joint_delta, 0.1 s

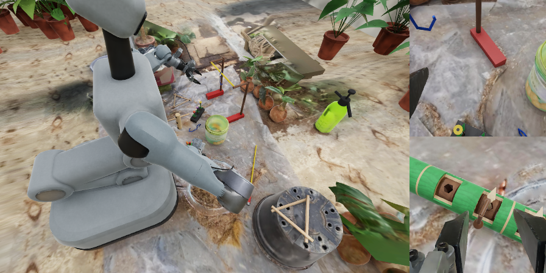R joints -11 55 -93 111 77 -8 46, 256 7 129, 36 39 -85, 73 -68 0, 40. L joints 87 -55 -72 -106 -10 37 61, 415 442 376, 72 -33 -61, -41 -91 1, 101. Camera 61 -565 1149, 21 56 -80, 94 -35 0

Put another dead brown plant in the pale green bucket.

R491518503468501507489501
